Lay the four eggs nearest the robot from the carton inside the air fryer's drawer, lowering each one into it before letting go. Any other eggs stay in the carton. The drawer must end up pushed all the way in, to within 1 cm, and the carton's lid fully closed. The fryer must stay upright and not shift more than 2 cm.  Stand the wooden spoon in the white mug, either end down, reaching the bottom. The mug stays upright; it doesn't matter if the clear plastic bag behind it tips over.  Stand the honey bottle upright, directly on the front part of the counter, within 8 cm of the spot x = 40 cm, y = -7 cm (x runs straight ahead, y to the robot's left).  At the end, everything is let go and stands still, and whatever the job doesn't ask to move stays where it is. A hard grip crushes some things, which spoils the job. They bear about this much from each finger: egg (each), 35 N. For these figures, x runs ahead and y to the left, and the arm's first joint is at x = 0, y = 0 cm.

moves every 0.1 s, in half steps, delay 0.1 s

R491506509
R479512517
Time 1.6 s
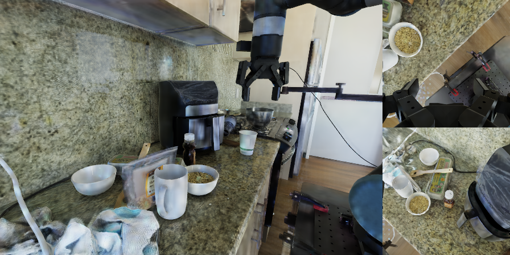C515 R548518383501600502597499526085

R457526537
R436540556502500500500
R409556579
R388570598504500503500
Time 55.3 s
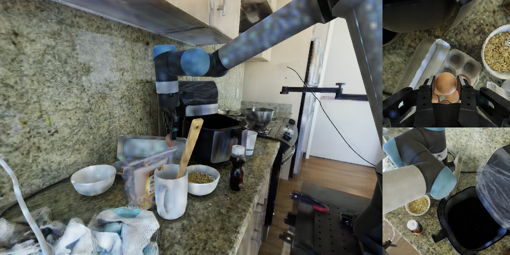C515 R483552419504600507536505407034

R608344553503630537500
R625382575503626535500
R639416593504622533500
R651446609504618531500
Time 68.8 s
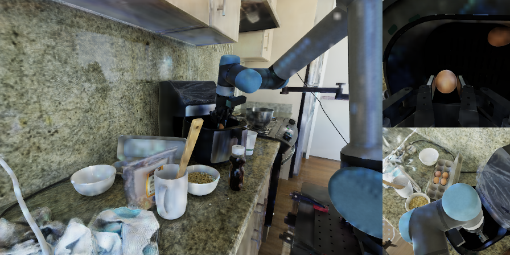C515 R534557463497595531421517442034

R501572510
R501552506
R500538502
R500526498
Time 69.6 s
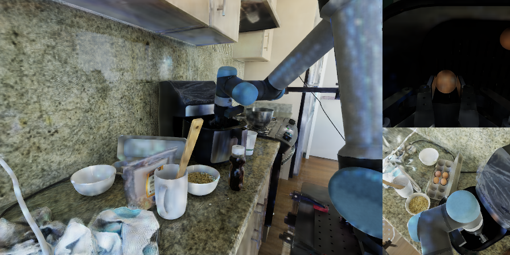C515 R534566465499595532421519442034

R501510496
R500506498
hold
hold
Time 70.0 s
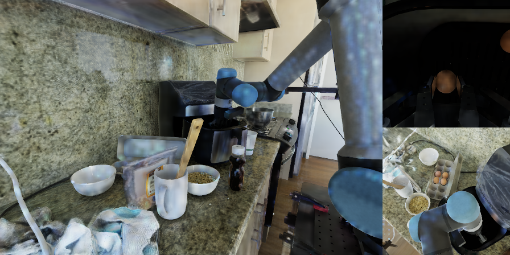C515 R534567465499595531421518442034

hold
hold
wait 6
R500496500502500500512
R500496500502500500512
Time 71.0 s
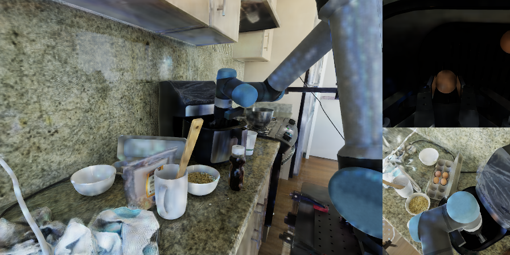C515 R534567465499595531421518441034

R500496500502500500512
R500498500500500500512
R501486494
R501474490
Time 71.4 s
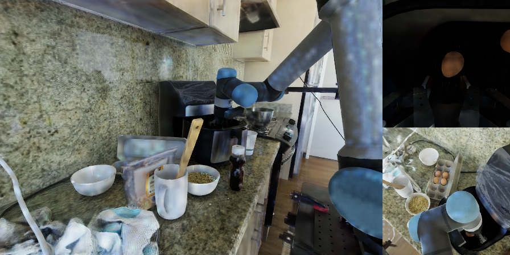C515 R534567465499595531421519442046

R501442480498500502500
R502414472497500504500
R501374462490502513500
R500344454485502520500
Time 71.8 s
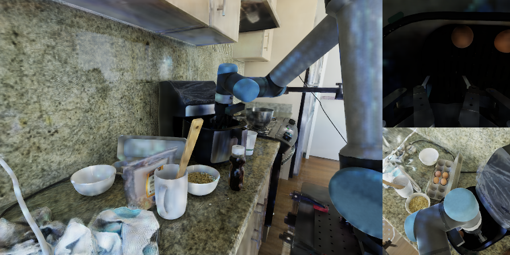C515 R534561463499595531421518441046

R486338442481502524500
R473340432478500525500
R437376415479500517500
R405412398481500509500
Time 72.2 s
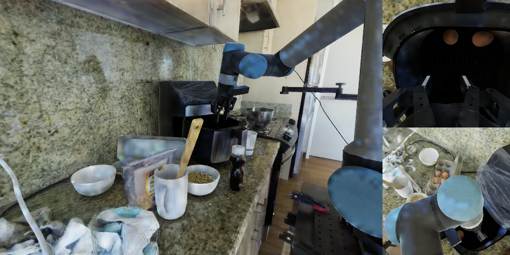C515 R532543456491597524420507441046

R376446385482498502500
R356470374482498496500
R344488370485498492500
R338502367485498490500
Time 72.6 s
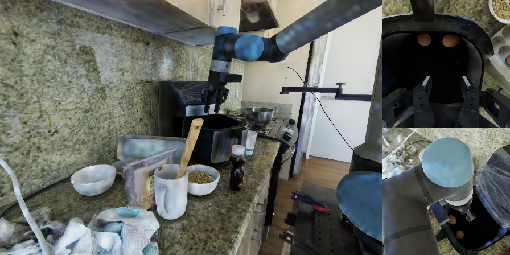C515 R519534443488598517420501440046

R337524373485498488500
R339544377485496488500
R342570386485496488500
R343590394485496488500
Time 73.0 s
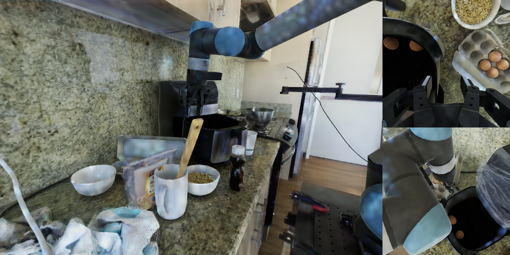C515 R499536428492599511421501439046

R344608398485496490500
R346618403485498490500
R353626408485498490500
R360632415487498490500
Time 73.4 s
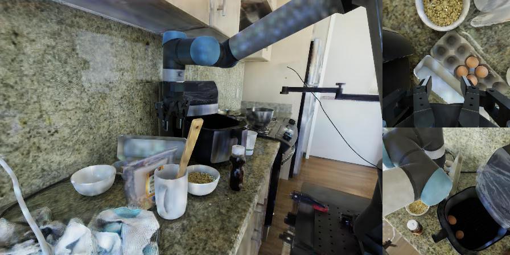C515 R481547415496600505422500437046

R394636435491498493500
R425636454493498495500
R455618472
R476596485
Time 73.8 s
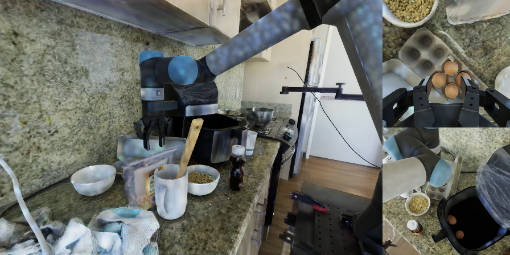C515 R467562407499600501423500437046

R487568492
R495546495
R498530498
R500520498
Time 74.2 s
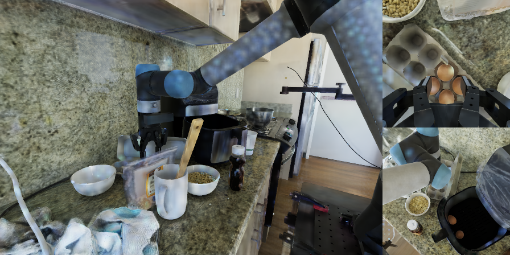C515 R465570406499600501423500436046

R500514498
R500512498
R500510498
R500508498
